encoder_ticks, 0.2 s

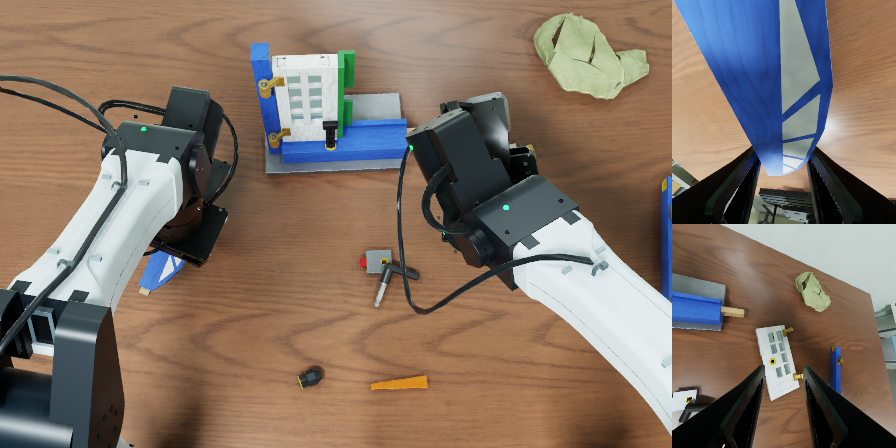R joints 31 90 65 -36 36 14, 366 -149 177, 63 -32 -71, -1 -92 40, 38. L joints -11 101 69 -60 -11 10, 304 233 91, 0 21 -98, -34 -92 -19, 43. Camera 34 36 901, 34 0 -94, 0 -100 0
2406,3076,2783,1634,2461,2204,38,1926,3197,2834,1367,1920,2162,43

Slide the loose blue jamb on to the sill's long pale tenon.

2335,3048,2762,1581,2400,2177,38,1884,3148,2828,1387,1905,2070,0
